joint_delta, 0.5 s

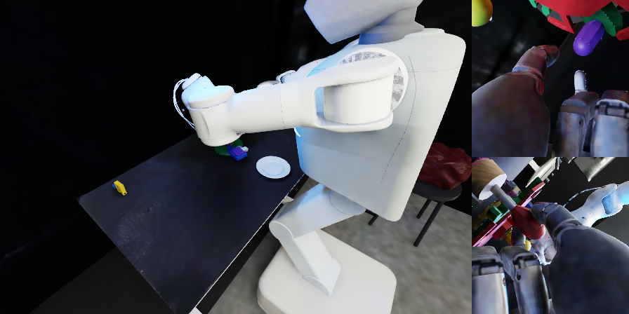R joints 79 -60 -11 92 -62 -3 28, 433 -105 201, -20 84 -51, -97 -25 -3, 20, tips -45 -80 199, -44 -109 200, -26 -75 100, -5 -78 93, 13 -85 83. L joints 83 -30 3 66 -68 6 -3, 603 2 227, 0 -70 -72, 100 0 1, 33, tips -45 75 197, -44 116 197, -25 77 99, -4 79 94, 15 84 84. Camera -80 660 622, 51 -60 -62, -77 -64 0

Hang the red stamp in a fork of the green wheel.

R473512540491488513487480i500500500m500500500l500500500 L500500500500500500500502t500500500i500500500l500500500
